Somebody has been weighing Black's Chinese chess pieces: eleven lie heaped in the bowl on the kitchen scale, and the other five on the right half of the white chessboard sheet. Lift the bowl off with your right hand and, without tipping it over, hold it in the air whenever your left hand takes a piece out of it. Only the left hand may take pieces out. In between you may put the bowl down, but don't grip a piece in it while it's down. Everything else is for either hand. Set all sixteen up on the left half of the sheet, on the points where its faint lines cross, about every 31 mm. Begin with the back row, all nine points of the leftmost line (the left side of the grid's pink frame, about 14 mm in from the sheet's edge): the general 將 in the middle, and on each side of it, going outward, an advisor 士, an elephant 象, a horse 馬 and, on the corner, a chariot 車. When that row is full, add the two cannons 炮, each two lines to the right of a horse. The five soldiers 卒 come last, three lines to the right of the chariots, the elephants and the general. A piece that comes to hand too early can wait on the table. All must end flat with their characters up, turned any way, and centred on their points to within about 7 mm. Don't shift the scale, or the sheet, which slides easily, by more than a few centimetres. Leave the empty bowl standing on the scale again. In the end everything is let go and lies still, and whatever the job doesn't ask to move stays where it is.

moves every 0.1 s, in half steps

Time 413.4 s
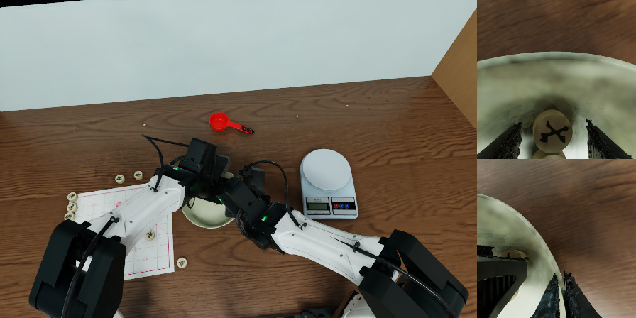C560 R495680327483574565597525496006 L481686333531590532591482461036

L502516500
L504514500
L502510500
L502504500
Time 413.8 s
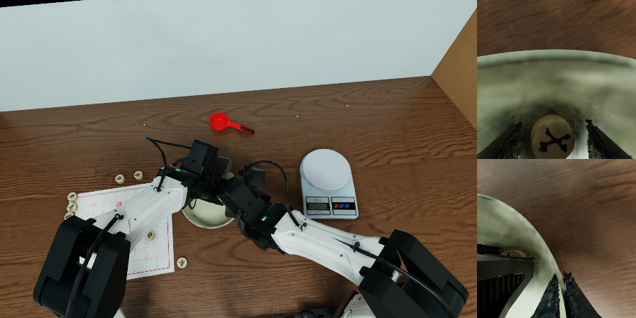C560 R495680327483574565597525496006 L481688333531590531591482461036

hold
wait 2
L500500500500500500495
L500500502500500500495
L500500500500502500495
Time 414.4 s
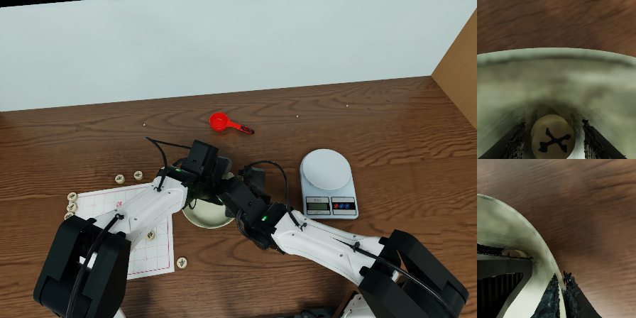C560 R495680327483574565597525496006 L481688333531590531591482461031

L500500502500500498495
L500498502500500498495
L500498500500500500495
L498498500500500500495
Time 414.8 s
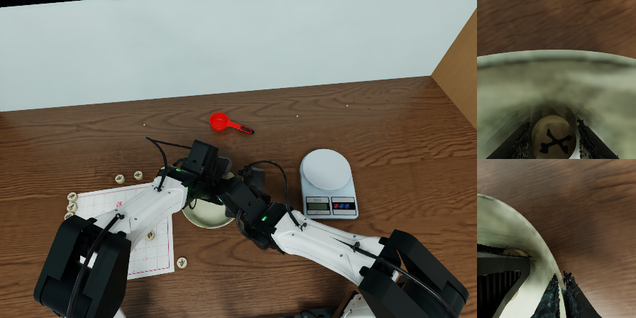C560 R495680327483574565597525496006 L481688333531590531591482461026

L498498502500500500495
L500498500500500500495
L500498500500500500508
L498490502502500498500
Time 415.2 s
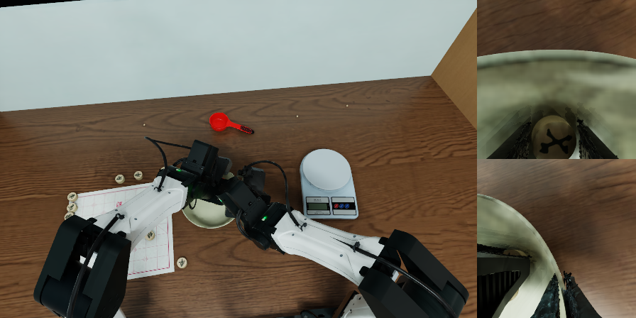C560 R495680327483574565597525496006 L481688333531590531591482461026

L496480502504500498500
L496472502506502497500
L496464500509502495500
L494444497509502495500
L492424497509502495500
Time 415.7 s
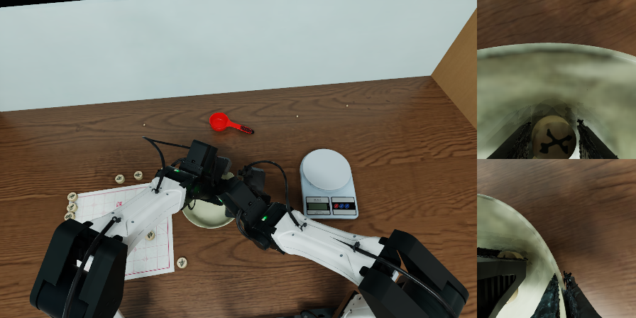C560 R495680327483574565597525496006 L481686332531590531591482461026

L490394499509502495500
L489364509513502495500
L466344517517498494500
L442344514519494494500
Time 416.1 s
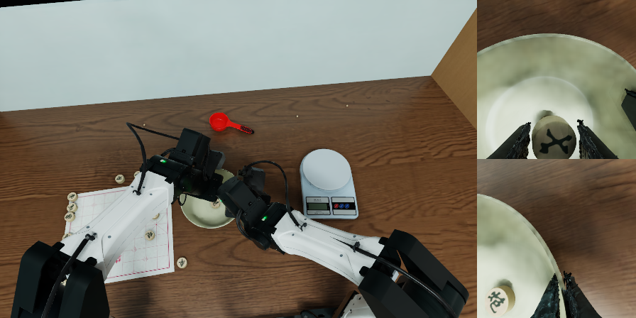C560 R495680327483574565597525496006 L476672329528591529592483464026

L423388506517492496500
L421426502514494497500
L420456494510494499500
L443472490506498499500
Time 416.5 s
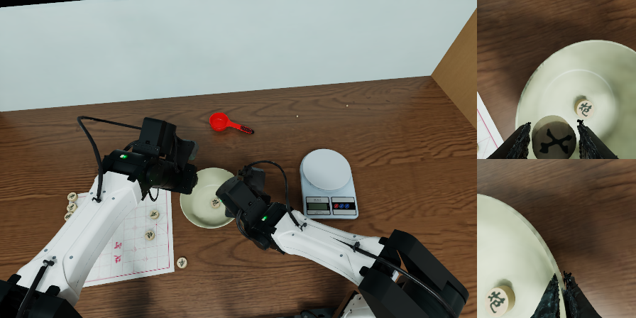C560 R495680327483574565597525496006 L463663330526590535594485469026

L441484484504498500500
L436492479504498500500
L420494476504494502500
L442488480
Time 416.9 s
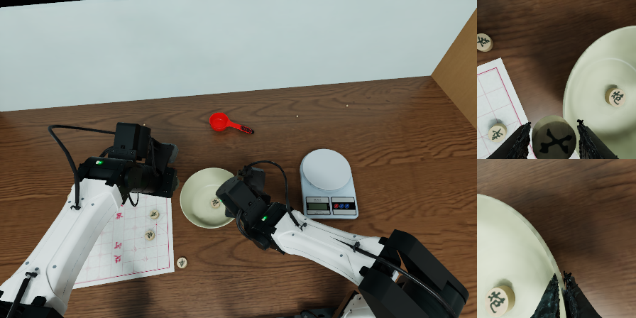C560 R495680327483574565597525496006 L450663328521590537596487475026

L443492482504498500500
L436498479502498500500
L422504476502494500500
L444498480
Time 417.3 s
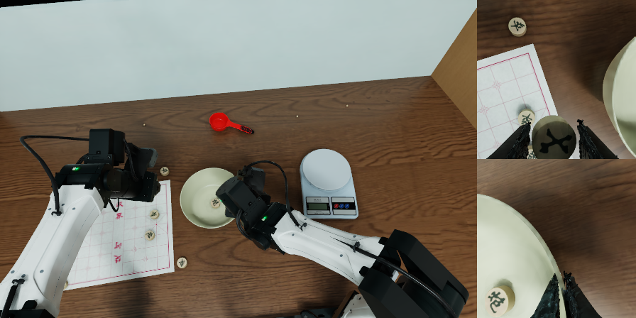C560 R495680327483574565597525496006 L439665326518591537597489481026

L447500483504500500500
L441504484504498500500
L428510481504496502500
L447504487
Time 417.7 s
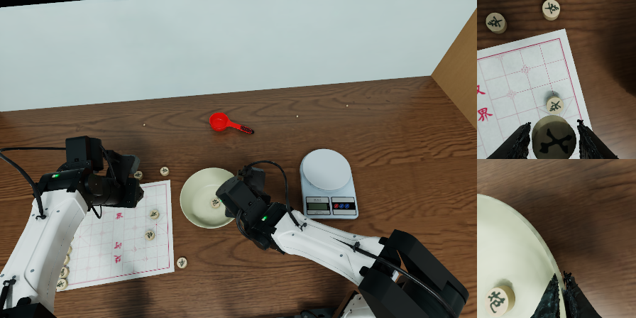C560 R495680327483574565597525496006 L427668323514592536599490487026

L447504489506500501500
L441506488508498501500
L427514485506494503500
L449510489
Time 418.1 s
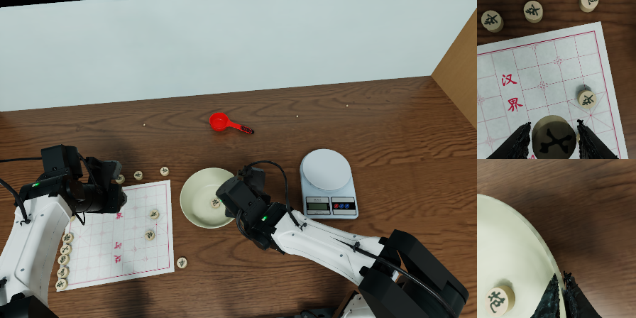C560 R495680327483574565597525496006 L416671321510592537599492492026

L449512489504500500500
L441520490502498500500
L427528485500496502500
L449524489
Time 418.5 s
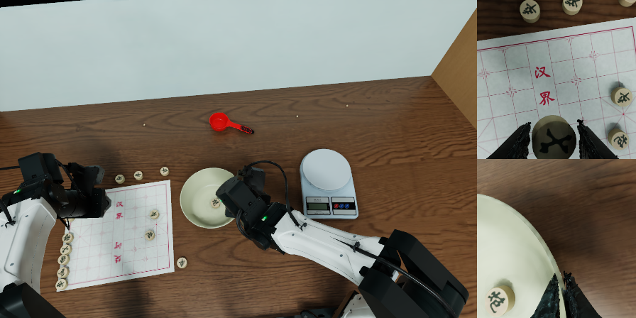C560 R495680327483574565597525496006 L405674319506592538600494497026

L449522489502500500500
L441522488502498500500
L427528485500494500500
L447522489
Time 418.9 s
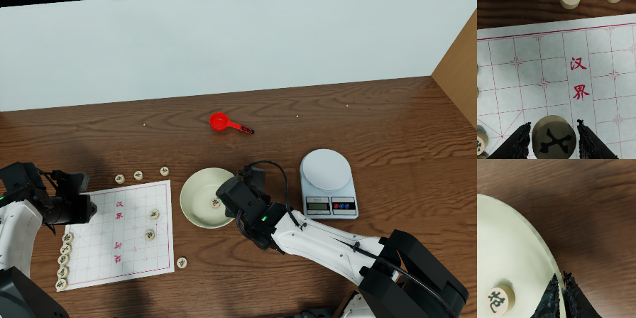C560 R495680327483574565597525496006 L394679316503593536600495502026

L446518493502498502500
L436514496506498503500
L422518494504494504500
L438510498506496503500
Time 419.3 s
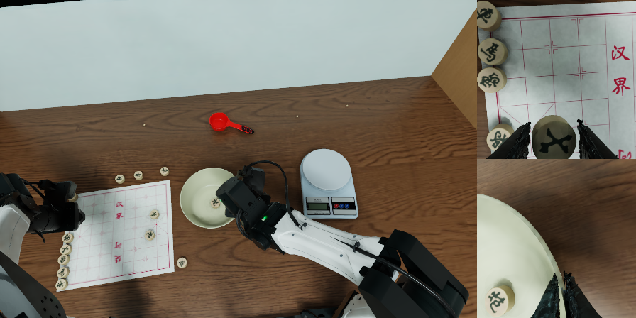C560 R495680327483574565597525496006 L384684313501594534600496508026

L441506504508498505500
L439502508507498507500
L437504508507498507500
L443502508508498505500
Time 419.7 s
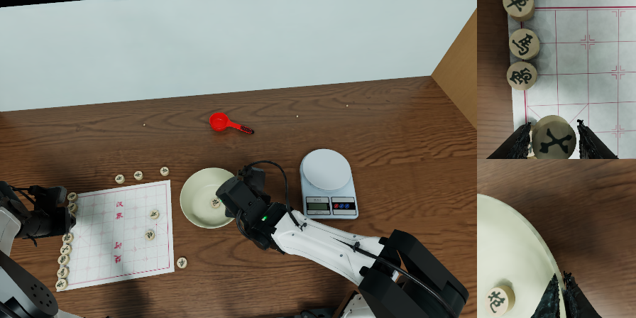C560 R495680327483574565597525496006 L377688311499594534599497511026

L457494510508500505500
L471498513508502505500
L478500514508502505500
L483506512508502503500
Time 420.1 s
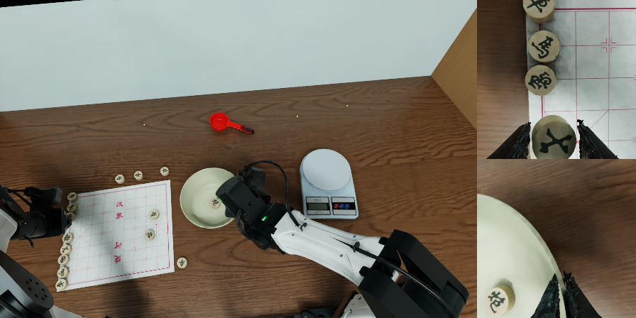C560 R495680327483574565597525496006 L373690312497594535599498512026

L487508507
L492512503
L496516502
L498520498
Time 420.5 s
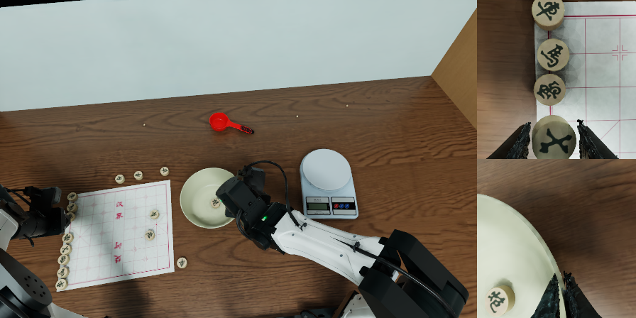C560 R495680327483574565597525496006 L371692313496593536599500512026

L500518496
L502510496
L502504498
hold
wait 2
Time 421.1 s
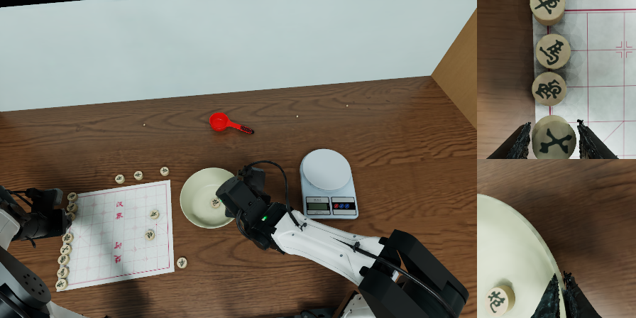C560 R495680327483574565597525496006 L371693313496593536599500512026

hold
hold
hold
hold
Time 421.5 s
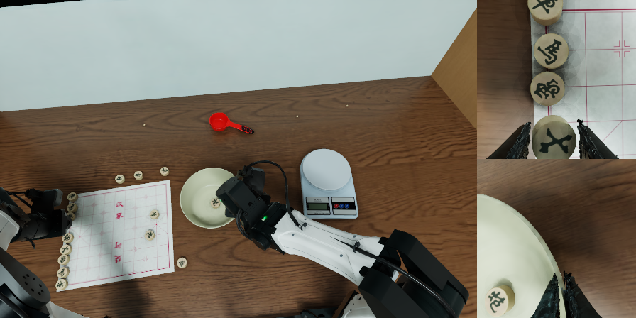C560 R495680327483574565597525496006 L371693313497593537599499511026

hold
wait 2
L498510496496500500500
L499516494
L499516494496500498500
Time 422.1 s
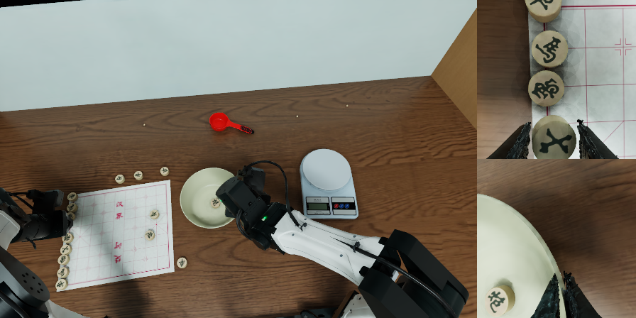C560 R495680327483574565597525496006 L372695312498593536599498511026

L498514496
L498514498496500500500
L498514500
L500514498496500500500
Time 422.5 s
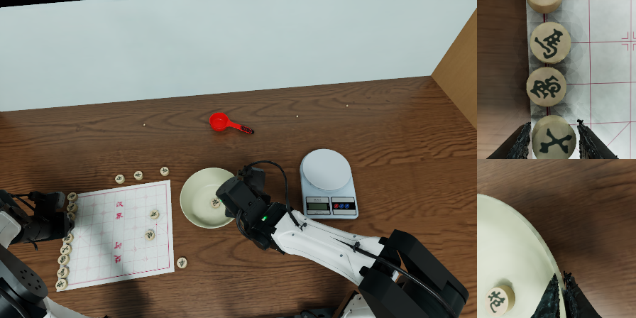C560 R495680327483574565597525496006 L372697312499594535599497511026

L500514498
L500514498496500500500
L500512498
L498508498
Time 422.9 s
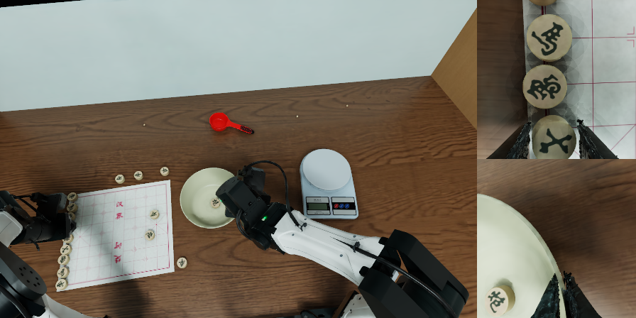C560 R495680327483574565597525496006 L372699312500594534599496511026

L498502500
hold
hold
L498500500498500502514
